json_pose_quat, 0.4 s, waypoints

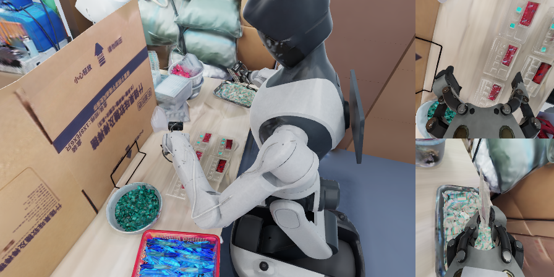R 303 -701 154, 67 -61 -42, -41 -78 48, 15. L 448 -14 126, 25 -52 -82, -94 -34 -7, 117. Camera 75 693 1027, 21 -66 -72, -95 -30 -1
{"right": {"position": [0.303, -0.701, 0.154], "rotation": [0.325, 0.839, -0.078, 0.429], "gripper": 0.015}, "left": {"position": [0.448, -0.014, 0.126], "rotation": [0.146, 0.775, -0.556, 0.264], "gripper": 0.117}}

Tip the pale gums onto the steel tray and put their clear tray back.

{"right": {"position": [0.310, -0.690, 0.150], "rotation": [0.349, 0.844, -0.015, 0.407], "gripper": 0.013}, "left": {"position": [0.447, -0.014, 0.126], "rotation": [0.148, 0.775, -0.555, 0.265]}}
